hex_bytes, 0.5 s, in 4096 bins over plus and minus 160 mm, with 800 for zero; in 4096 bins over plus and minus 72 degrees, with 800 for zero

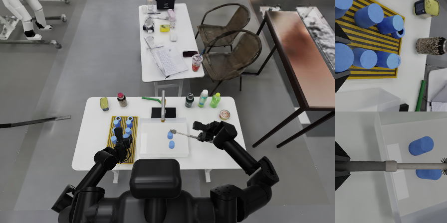R 232 1139 447, -33 94 7, 19 0 98, 15. L -261 1167 464, -3 69 72, 99 -8 11, 40. Camera 1252, 1 87 49, 100 -1 0

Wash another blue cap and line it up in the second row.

800800800800800800FFF6F47BE8EB83780182CCC2
